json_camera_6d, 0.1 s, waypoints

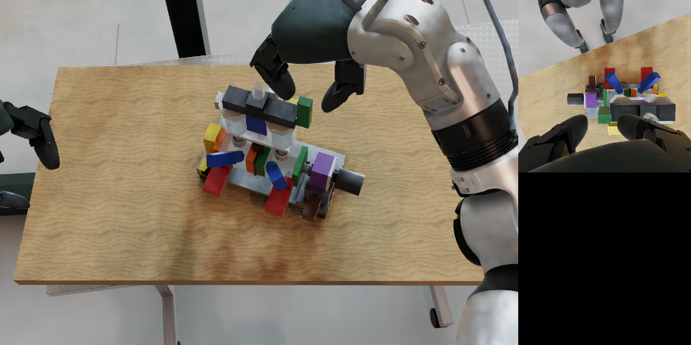R 47 -77 587, -6 64 77, -93 -31 19, 30, tips -27 58 124, -24 95 121, -53 37 50. L -240 9 629, 61 63 48, 38 -76 53, 45, tips 21 53 121, 23 106 118, 49 35 47. Camera 803, -3 -46 -89
{"right": {"position": [0.047, -0.077, 0.587], "rotation": [-0.359, 0.703, -0.614, -0.931, -0.312, 0.188], "gripper": 0.030, "thumb": [-0.027, 0.058, 0.124], "index": [-0.024, 0.095, 0.121], "middle": [-0.053, 0.037, 0.050]}, "left": {"position": [-0.240, 0.009, 0.629], "rotation": [-0.701, 0.141, 0.699, 0.376, -0.760, 0.530], "gripper": 0.045, "thumb": [0.021, 0.053, 0.121], "index": [0.023, 0.106, 0.118], "middle": [0.049, 0.035, 0.047]}}

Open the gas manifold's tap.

{"right": {"position": [0.046, -0.072, 0.590], "rotation": [-0.357, 0.697, -0.623, -0.932, -0.308, 0.190], "gripper": 0.035, "thumb": [-0.026, 0.059, 0.124], "index": [-0.024, 0.094, 0.121], "middle": [-0.053, 0.037, 0.050]}, "left": {"position": [-0.239, 0.009, 0.630], "rotation": [-0.701, 0.148, 0.698, 0.374, -0.756, 0.536], "gripper": 0.051, "thumb": [0.021, 0.054, 0.121], "index": [0.023, 0.105, 0.118], "middle": [0.049, 0.035, 0.046]}}
